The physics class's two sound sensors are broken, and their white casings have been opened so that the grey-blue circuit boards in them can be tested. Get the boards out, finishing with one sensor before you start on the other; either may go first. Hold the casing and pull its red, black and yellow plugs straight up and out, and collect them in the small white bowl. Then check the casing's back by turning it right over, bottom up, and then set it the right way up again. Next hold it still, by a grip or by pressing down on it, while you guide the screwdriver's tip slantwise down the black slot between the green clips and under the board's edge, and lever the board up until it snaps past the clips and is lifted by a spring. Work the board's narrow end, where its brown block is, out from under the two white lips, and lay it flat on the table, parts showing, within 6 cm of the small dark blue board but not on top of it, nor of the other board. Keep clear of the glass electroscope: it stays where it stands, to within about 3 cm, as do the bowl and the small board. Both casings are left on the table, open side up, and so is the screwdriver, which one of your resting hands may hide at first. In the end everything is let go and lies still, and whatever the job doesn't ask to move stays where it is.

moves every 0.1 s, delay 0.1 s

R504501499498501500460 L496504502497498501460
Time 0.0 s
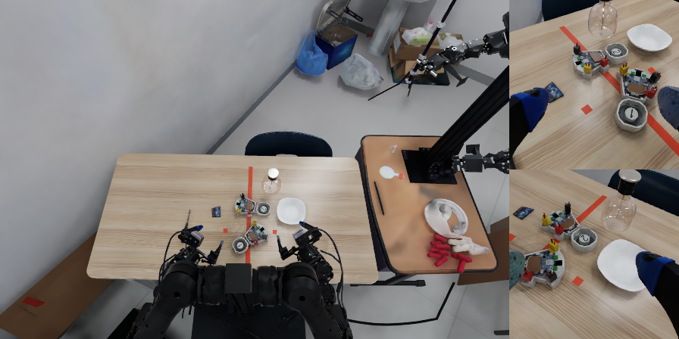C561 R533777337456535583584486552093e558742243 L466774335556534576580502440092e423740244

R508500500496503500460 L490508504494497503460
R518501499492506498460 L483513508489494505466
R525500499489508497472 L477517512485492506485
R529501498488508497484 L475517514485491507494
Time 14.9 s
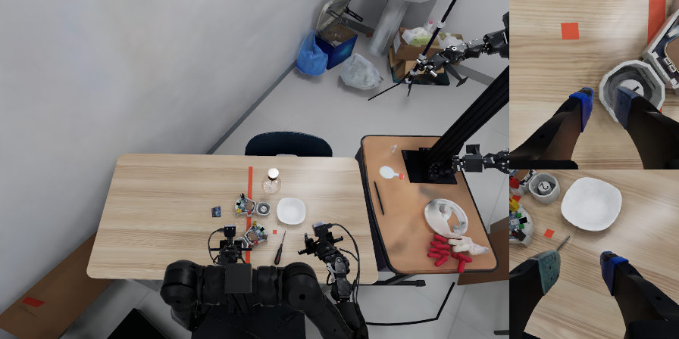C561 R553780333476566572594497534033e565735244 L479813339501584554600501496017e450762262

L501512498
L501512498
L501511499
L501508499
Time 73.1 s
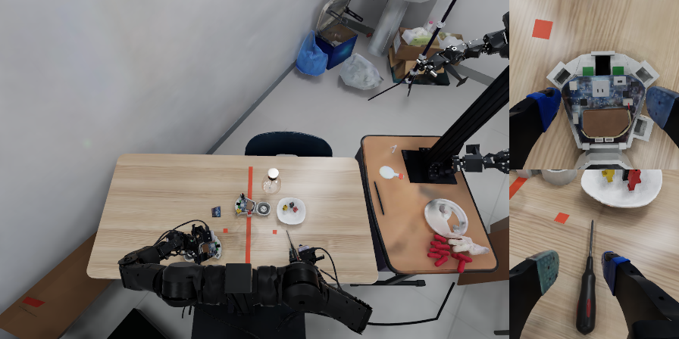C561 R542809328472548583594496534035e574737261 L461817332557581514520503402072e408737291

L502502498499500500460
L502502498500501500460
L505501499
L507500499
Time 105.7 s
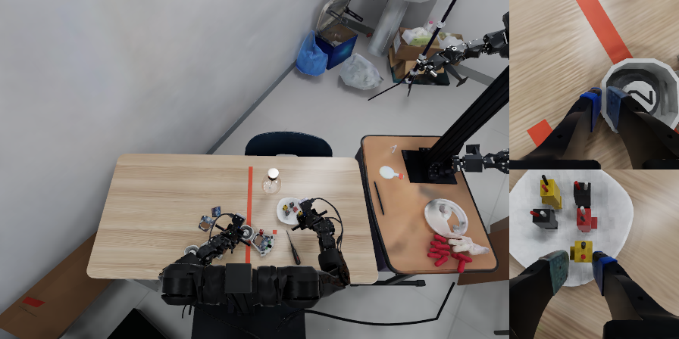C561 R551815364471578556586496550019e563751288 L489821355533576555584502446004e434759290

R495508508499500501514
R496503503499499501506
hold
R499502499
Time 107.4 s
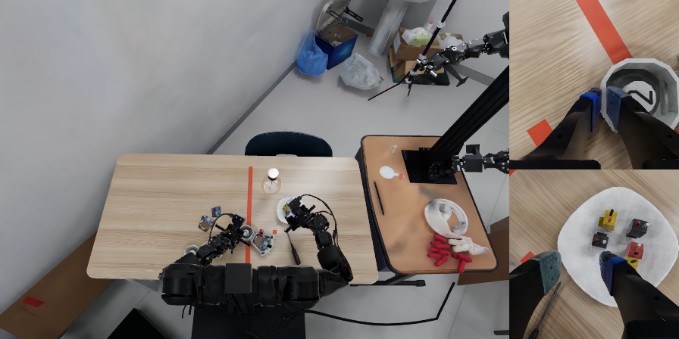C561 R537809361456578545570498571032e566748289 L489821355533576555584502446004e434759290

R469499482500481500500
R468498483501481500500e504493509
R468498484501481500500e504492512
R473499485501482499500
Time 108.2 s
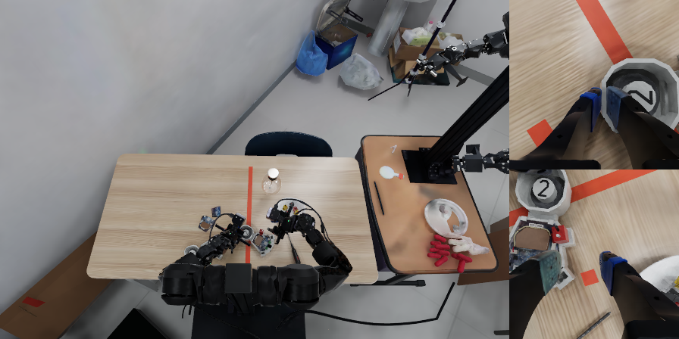C561 R517809350441578522534498594032e566746293 L489821355533576555584502446004e434759290

R491500495501493499500
R495499497501495498500
R495498499501497500500
R494499498500496500500e502492509
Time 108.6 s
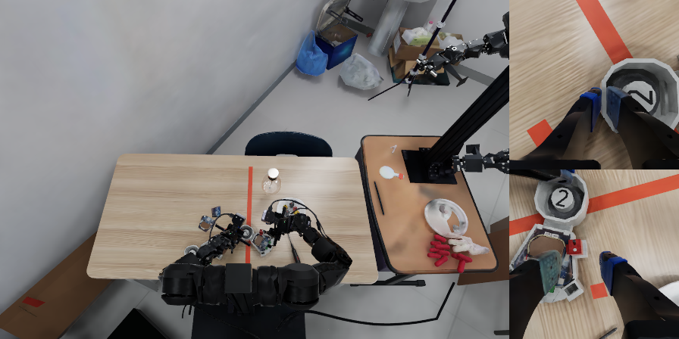C561 R513809348440578518526498596032e566745296 L489821355533576555584502446004e434759290

R494500497500496500500e502491511
R496499498501496499500
R498499499501497499500
hold
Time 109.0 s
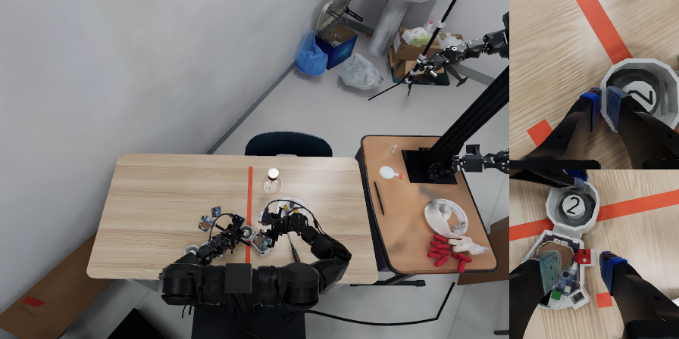C561 R510809347439578514520498598032e566743299 L489821355533576555584502446004e434759290

hold
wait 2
R499505500
R498510501500499500500
R497520500
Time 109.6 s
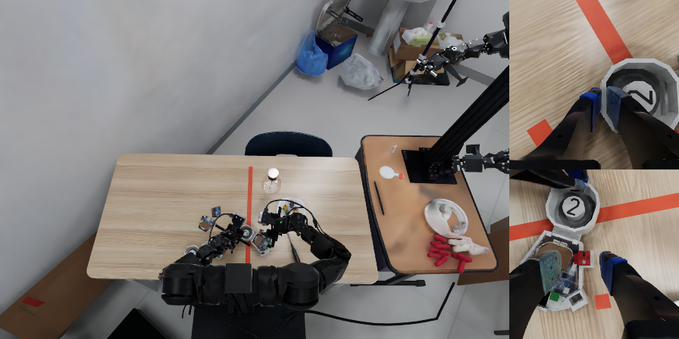C561 R510809347438577514519497598032e565743300 L489821355533576555584502446004e434759290

R498526500499499500500
R499523500
R501518499
R500509499499500500469
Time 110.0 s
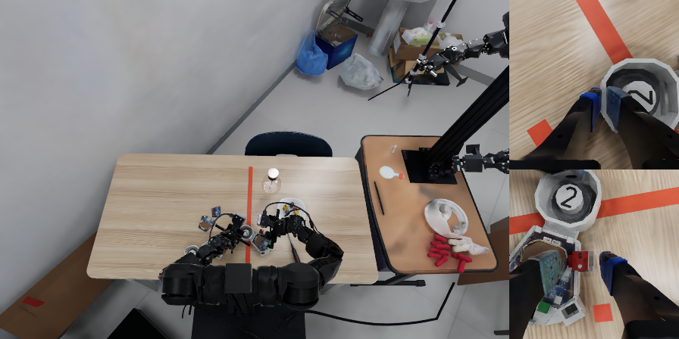C561 R509817347438577513517497598032e561746302 L489821355533576555584502446004e434759290

R500505499499500499469
R500502499500500500482
R500501500500500500489
R500501499500500500489
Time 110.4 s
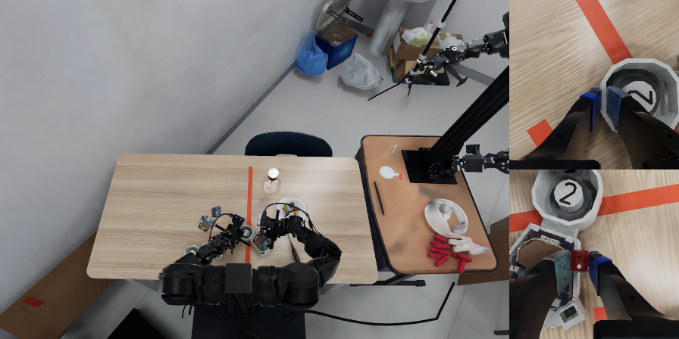C561 R509819347438577512517498599012e560746302 L489821355533576555584502446004e434759290

R500501499500501500489
R500490499
R501479500
R508464502500505501490
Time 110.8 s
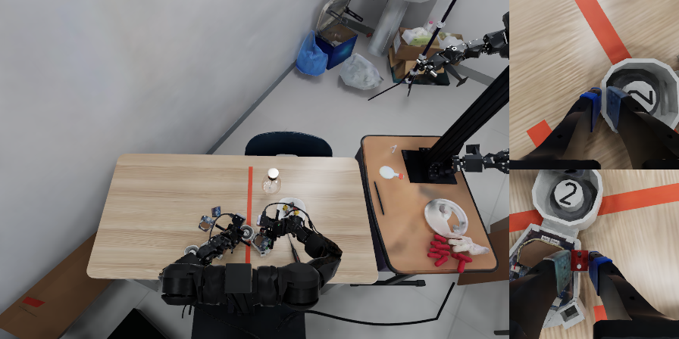C561 R509817347440579513517497598012e562745301 L490820355534576555584502445004e434759290

R514453505500510502490e530477489 L497502500
R528468508502516500490e528478486 L500501500
R535486509502519499490
R537498507500521499490
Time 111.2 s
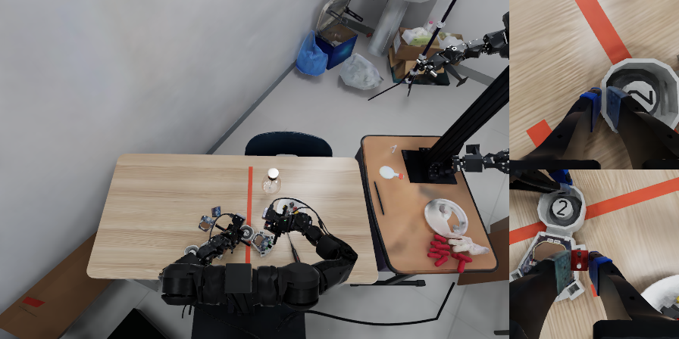C561 R515804349440577523534498594012e571739297 L489821355534576555584502446004e434759290

R536501505499521499490
R536501505500521499490
R536501505500521499490
R536501505499520500490
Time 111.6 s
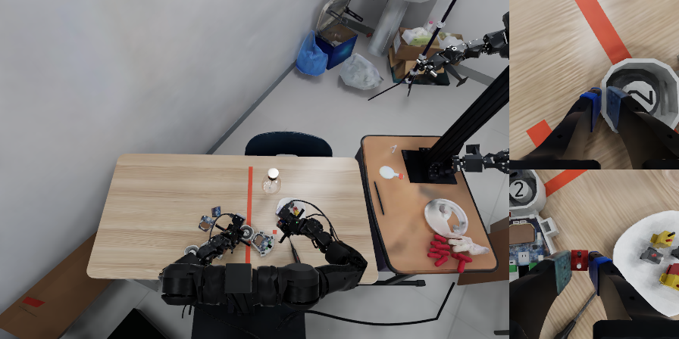C561 R527804351449577537556497582012e575736292 L489821355534576555584502446004e434759290

R534500507500520500490
R534503510501521499490
R533507511500521500490
R519517515500514500490
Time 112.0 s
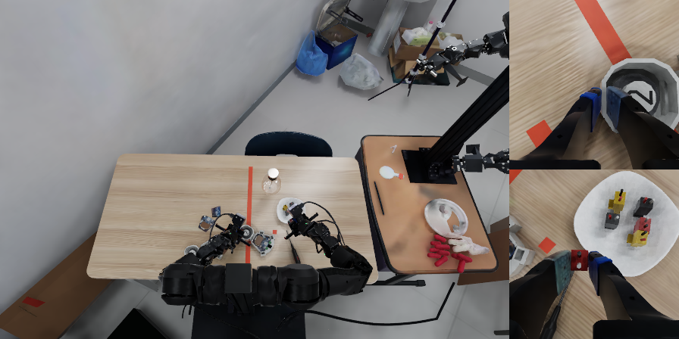C561 R540805354463578551580497561012e577735288 L490821355534576555584503446004e434759290

R505526519500508499490
R493529521500504501490
R494516516
R497511512
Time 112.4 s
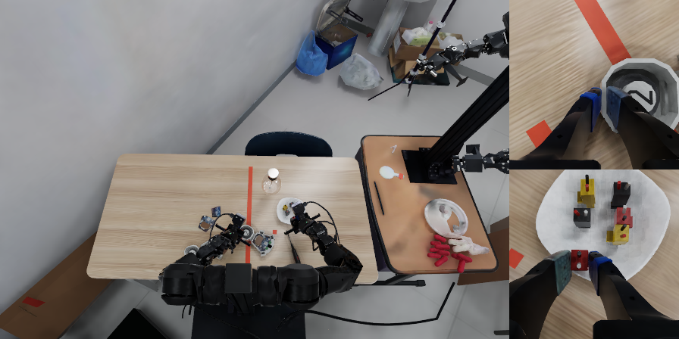C561 R543814360470578555586498551012e572741291 L490821355534576555584503446004e434759290

R495511513
R495508509501500500514
R497502504500500500513
R500500501500500500510
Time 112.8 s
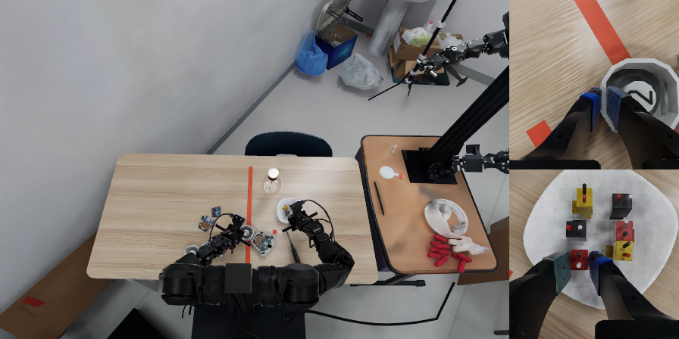C561 R541818363470578555586498551018e568744295 L490821355534576555584503446004e434759290

hold
hold
hold
R499493500
R500488500
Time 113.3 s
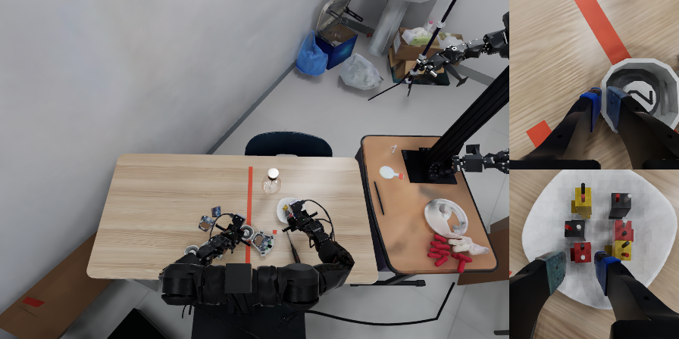C561 R541818363470578555586498551023e568743294 L490821355534576555584503446004e434759290

R501476501
R504469502
R503476503
R502489503e502500495
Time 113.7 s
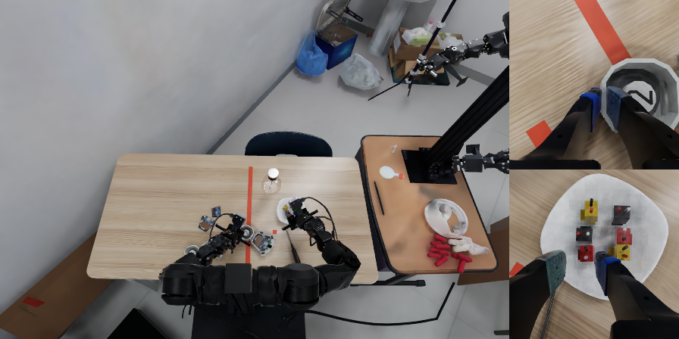C561 R541810363469578554586498551023e571740293 L490821355534576555584503446004e434759290

R502498501e499503496
hold
R499502498
R500501498
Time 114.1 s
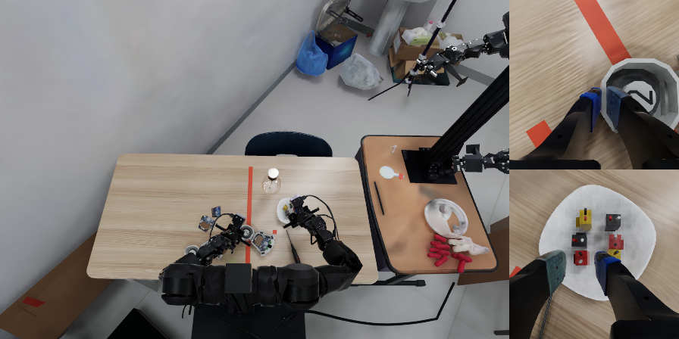C561 R542808364470577556586497551023e572740292 L490821355534576555584503446004e434759290

hold
hold
hold
hold
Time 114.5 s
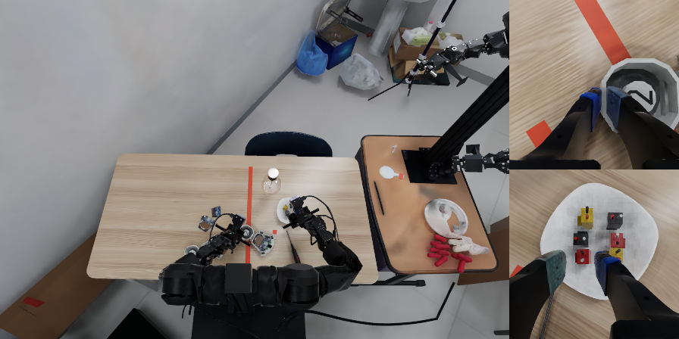C561 R541808363470578555586497551023e572740291 L490821355534576555584503446004e434759290

R501499491503502501521 L500492500503501499497
R502498481505503502521 L500485500507501499497
R504499468507504503512 L500475501511502497497
R505500462509505503500 L501469501513503496497
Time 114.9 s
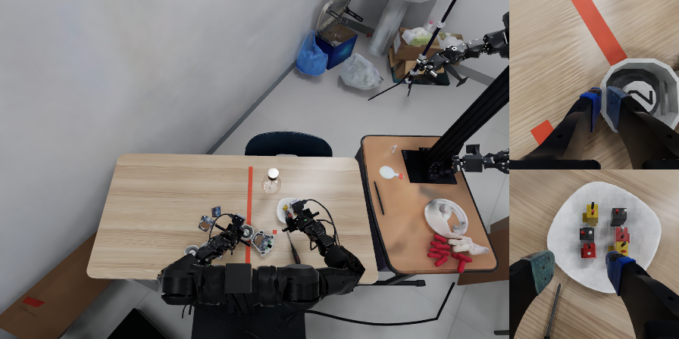C561 R541807360470573561588496548043e574739287 L490817355535573559584504445004e432759289

R504501458508505504500 L500468500514503497497
R502503471503503502500 L499479500509502498497
R503501472504503502500 L500480501509502498497
R503496469509505504500 L500473503512502498497
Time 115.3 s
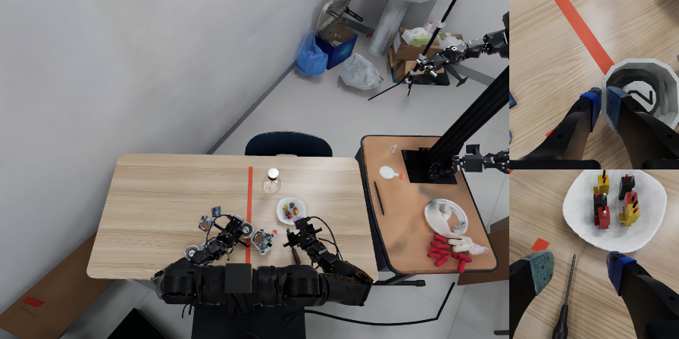C561 R542807348471565570591495542043e577736278 L490808355539563567582509444004e428757285

R504501458508505504500 L501466504515502497497
R502504469503503502500 L501477502510501498497
R502504470503504502500 L499479504509501499497
R502500468508505504500 L499473507513501499497
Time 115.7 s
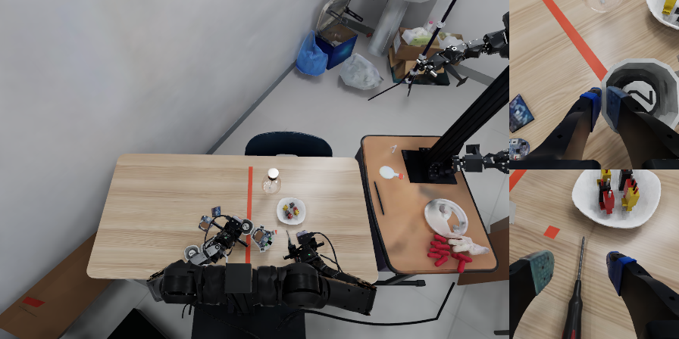C561 R542806337473555579593495536043e578734272 L490799356541552575581516444004e425756284

R503504458508505504500 L500467509516501499497
R502515468504504502500e491511480 L500464512518501499497
R501524480e487517486 L499461515520501500497
R502516493 L499472511514500500497
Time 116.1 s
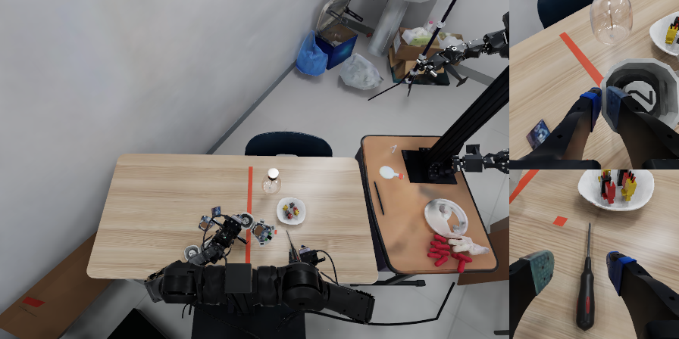C561 R542807327475545585595495531043e577735266 L490790359543538582581525447004e424755283

R502506499 L499471511514500501497e502502496
L499462514519500501497e503502497
L500470510514500499497
L501472506514500499497
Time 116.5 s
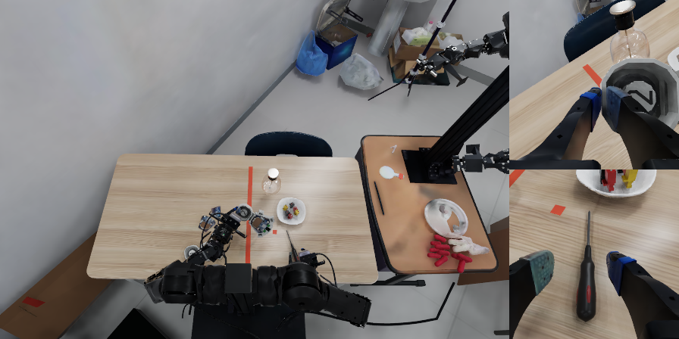C561 R543811325476547585595495530043e575738264 L489778364542520589580539454004e424756283

L500464507519500501497
L499457506522500502497
L498456505523500502497e505503495
L498455502523500502497e506504492
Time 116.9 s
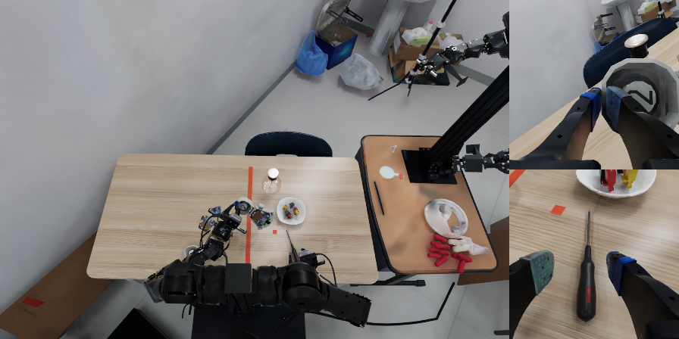C561 R543811325476546585595495529043e575738264 L488766365542499591578551464004e424756283

L497458500521499501497
L498458497521499501497
L497455497522499502497
L497452497523499502497e507504496
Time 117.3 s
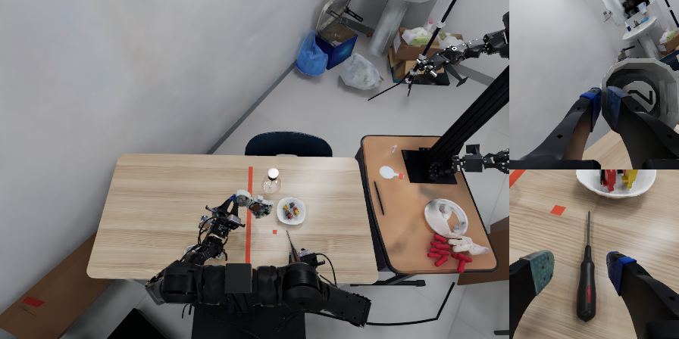C561 R543811325476546585595495529043e575738264 L487752365541476588577561481004e426757281

L496452496523499502497e509506495
L496468497514499500497
L498470495514499501497
L497462493518499502497e507504499
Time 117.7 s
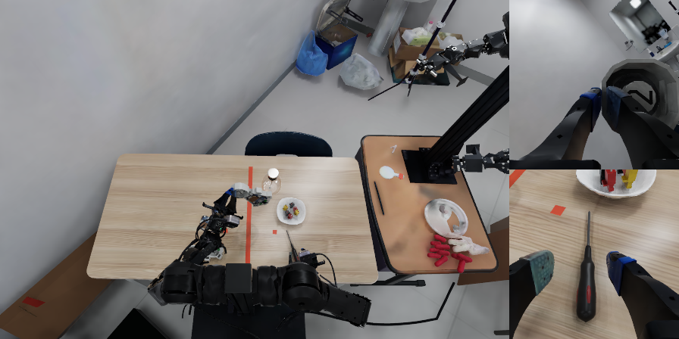C561 R543811325476546585595495529043e575738264 L486739364542457580574567497004e428758281

L497467494515500501497e510505496
L496467492515499500497
L497464489518499501497
L497469491514499500497
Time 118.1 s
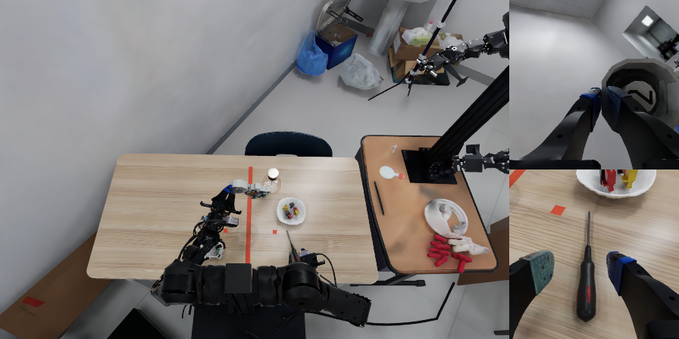C561 R543811325476546585595495529043e575738264 L485728362543444571572569511004e430759280

L497467490516498501497e510504501
L497462486519498503497e512505501
L496469489514499500497
L497470488515499500497
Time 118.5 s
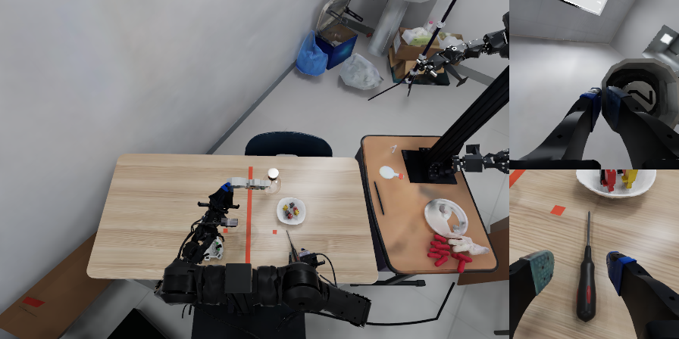C561 R543811325476546585595495529043e575738264 L485718358543432560569567526004e432760281

L498464484519499502497
L497469487515499501497e511504504
L497469484516498501497e513505503
L496466481519498501497
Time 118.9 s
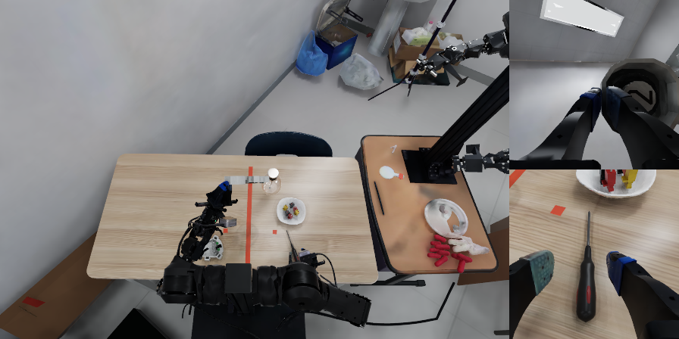C561 R543811325476546585595495529043e575738264 L484708354545424547567564539004e434760283

L497473484515499500497
L496471483516498501497e509502508
L498468478519498502497e511502509
L496472482515498500497
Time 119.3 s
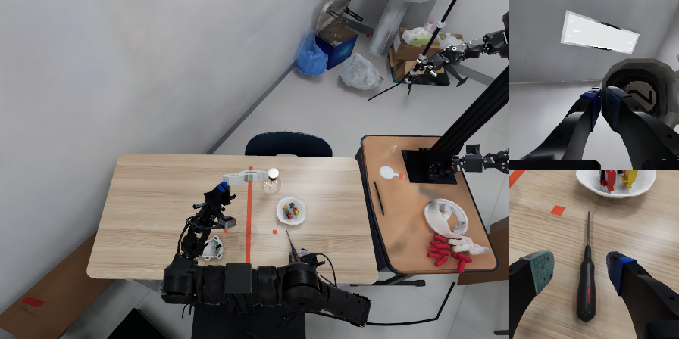C561 R543811325476546585595495529043e575738264 L484700348547418532564557551004e436761285

L497472481516498500497
L498470476520498502497
L498475480516499501497e510501510
L498476478516498501497e512501510
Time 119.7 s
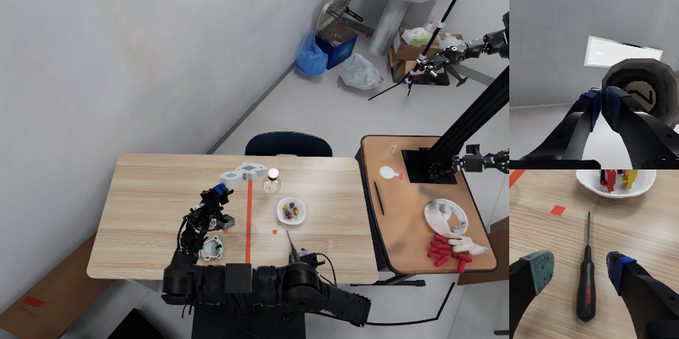C561 R543811325476546585595495529043e575738264 L483691342548414516562546563004e438761289

L497472474519498501497
L497467467523498501497
L498471469522498502497
L499480476516498502497e510498513
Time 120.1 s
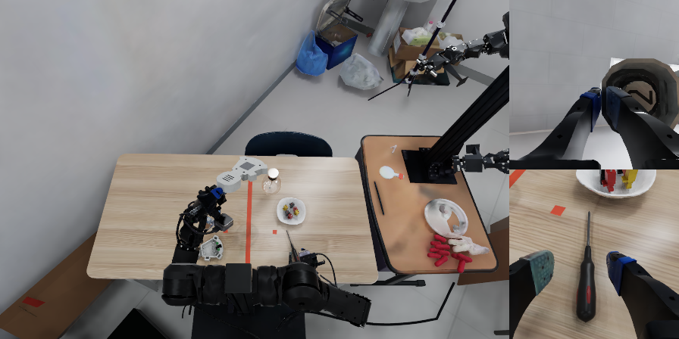C561 R543811325476546585595495529043e575738264 L483682333550413497560532573004e441760294

L499484480513498501497e512499511
L497484481511499499497
L498485482511499500497
L499488484510499500497
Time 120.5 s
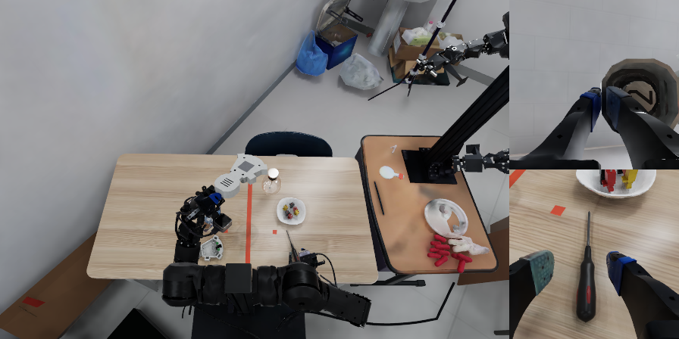C561 R543811325476546585595495529043e575738264 L483677327552416485558522579004e443759298

L499491487509499500497
L499493489507499500497
L499493490506499500497e505498506
L499493489506500500497e506498506
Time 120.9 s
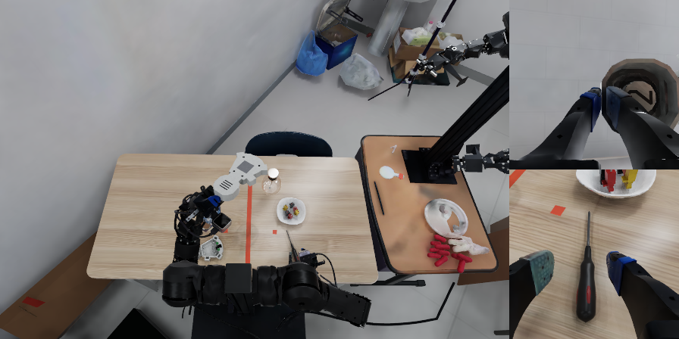C561 R543811325476546585595495529043e575738264 L483675324553418479557516581004e443758301

L498492489506500500497
L499492489506499500497
L499494491505499500497
L499496494503500500497
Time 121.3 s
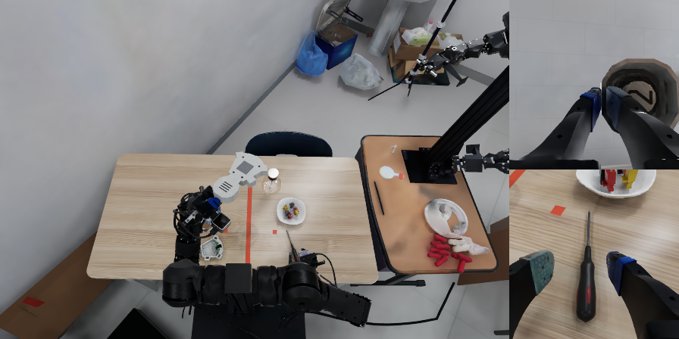C561 R543811325476546585595495529043e575738264 L483673321554419475556512582004e445758302

L499498496
L499499497
L499498497
L499498497
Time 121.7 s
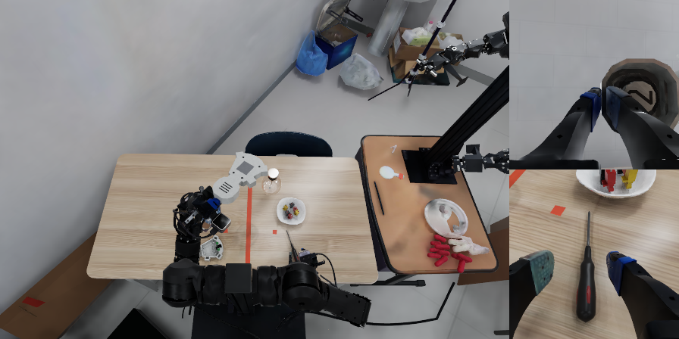C561 R543811325476546585595495529043e575738264 L483673321554420474556511582004e445758303

L499498497
L499499498
hold
hold
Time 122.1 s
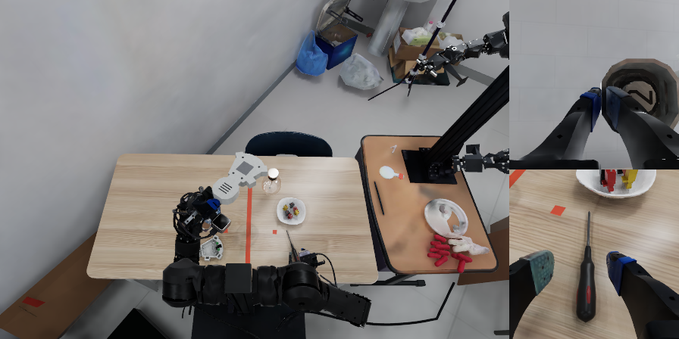C561 R543811325476546585595495529043e574738264 L483672320554420473556511582004e445758303

hold
R500506501 L498503503497500498497
R500512503 L497506507494501497497
R500523506 L496514515488501495497
R500532508500499501500 L495519521483502493497
R500529505 L495524525479503493497
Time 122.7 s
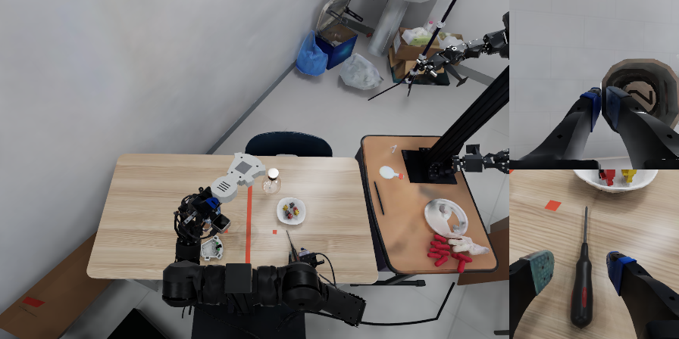C561 R543817327475545586595496530043e571742265 L481675323550416480557515581004e445759299

R500520502 L494525525479503492497
R499509500500500499460 L494526524479502492497
R499504499500500500460 L495527523479502492497
R499492500500500500470 L496529522479503492497
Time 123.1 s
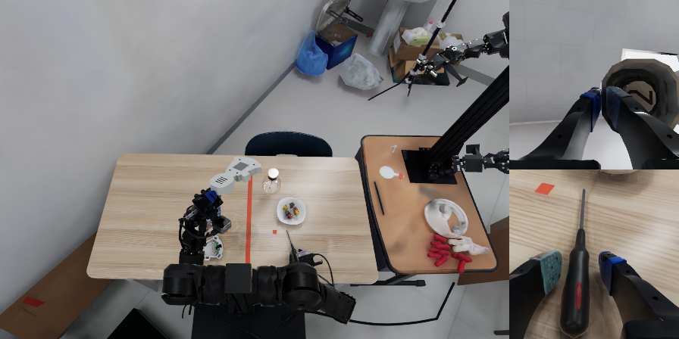C561 R543823328475545586595496530025e567747267 L478683333541409503560530574004e448763289

R500483501500500500483 L496530521479503492497
R499471502499496498483 L496530519481503493497e499502476
R501466502497493495483 L497529516482502493497e497500478
R500470502498494496490 L500522511487502496497
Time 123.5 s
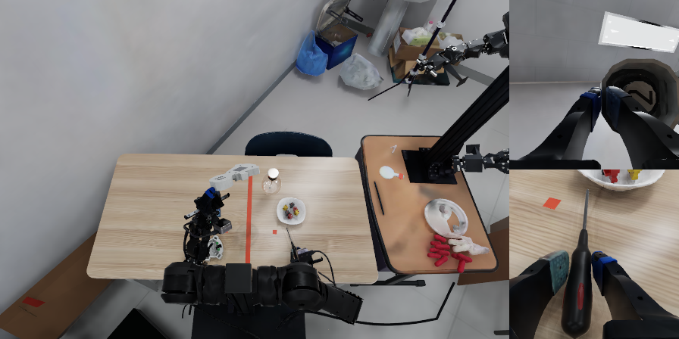C561 R542816329473547584594494533019e572743267 L476692341531409526566541563004e449764279

R499478501497491494490 L500524510486502495497
R498484499495486491490 L498529513483502494497
R498484500495484489490 L498536514480502493497
R498485501496484489490 L499537512480502492497
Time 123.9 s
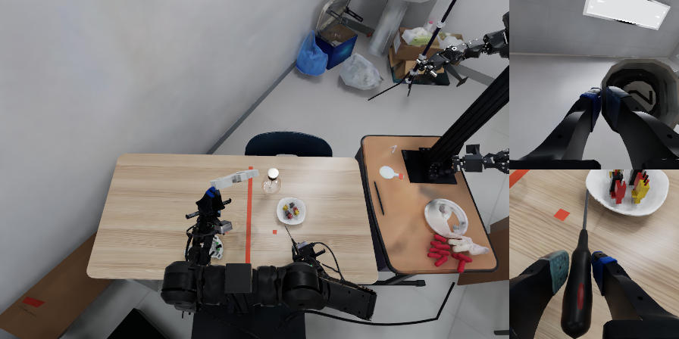C561 R543807330467554578588487546019e579732269 L474702347525414544570548553004e449764273

R497487500496484490490 L500537511480502492497e498496479
R498488501495484490490 L500538510481502492497e496496481
R498489501495484490490 L501539507482502493497
R498489502496484489490 L501539506481502493497
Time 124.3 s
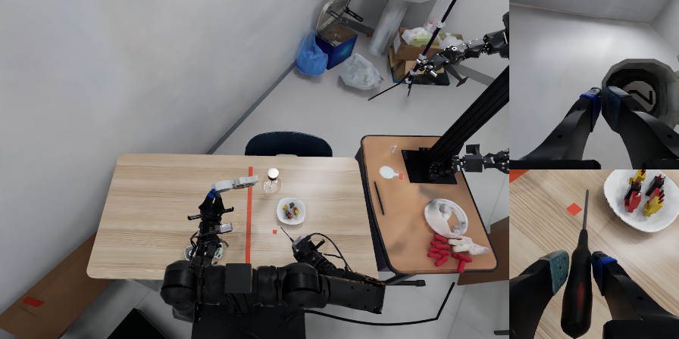C561 R542803330459564565573480566019e582724273 L472715352517426566576552539004e449763265

R498490501496485489490 L501539505481502492497
R497490502496485490490 L502539503481502492497
R498490502496484490490 L502540502481502492497e496495486
R499489504497485490490 L503540501481502492497e494495488
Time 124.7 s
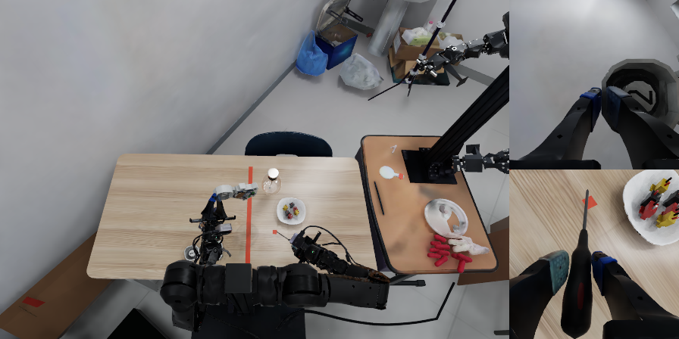C561 R541800329456575549553477582019e584719275 L471730356510445583582551524004e450761259

R499489505497485489490 L505540499482502493497
R498490504497484489490 L505539498482502493497
R498490505498485490490 L505539497482502492497
R498490505497485491490 L505539496482501492497e496496492
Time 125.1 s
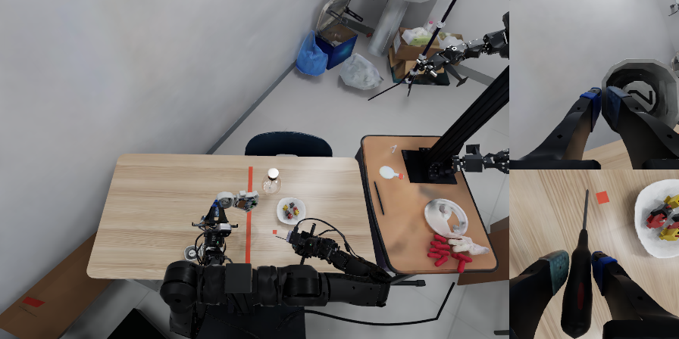C561 R542797330459585534529477593019e584718277 L471746357506467594587547511004e449759256

R497493505499491495490 L505523496489501495497e493498496
R497492506500492495490 L506522495490502496497
R498494501497488491490 L505529494487501494497
R496493503499491494490 L505522495490502496497
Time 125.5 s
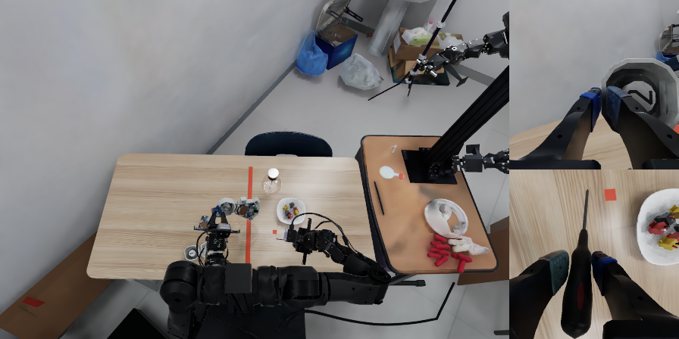C561 R542794330463590523512480597019e584720278 L470758357503486599591541503004e448758254

R496494506501494497490 L507524494489502495497e496498497
R498496502499494497490 L506529493486501493497e495498498
R499497502499496498490 L506521494491502496497
R500498503 L506521493491502496497
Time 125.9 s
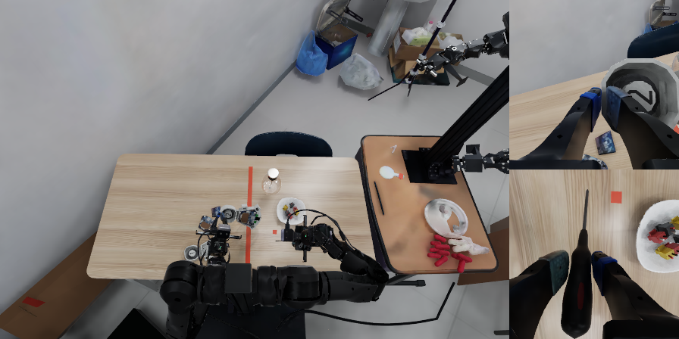C561 R541792331466592518501482598019e583722280 L471769355503504600594534496004e447758252

L507529491486501494497
L507522492489501495497
Re501493504 L508521492490501495497e495499500
Re501492505 L509528490486501493497e494500501
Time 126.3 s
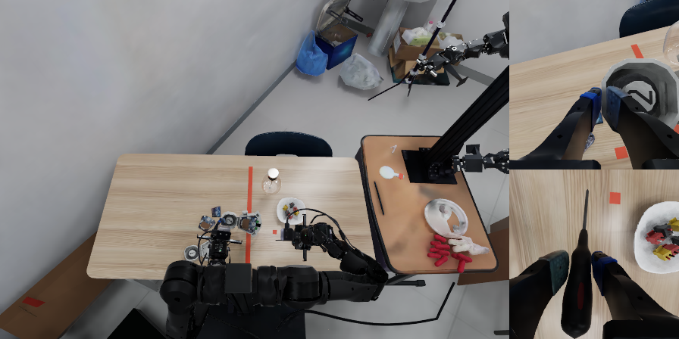C561 R540792332466592518500481598019e583722281 L472779353503521598596526492004e447757251

L507520493491502496497
L506519493491502496497
L507527491487501494497
L506520494491501496497
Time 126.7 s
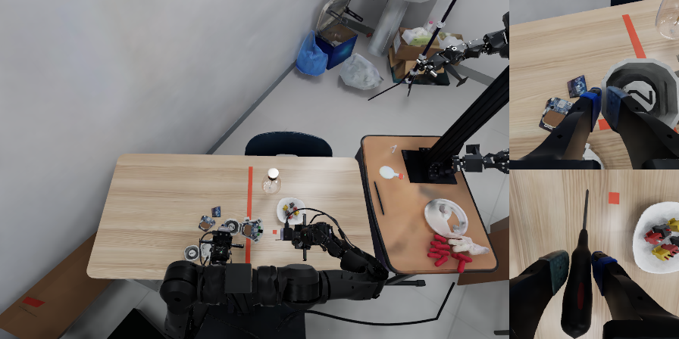C561 R541792332467593518500481598019e583721282 L473790349505538592598518488004e446757252

L506519496490500496497e498503507
L507526496486498495497e499505511
L507532496484497496497
L507530498485497497497
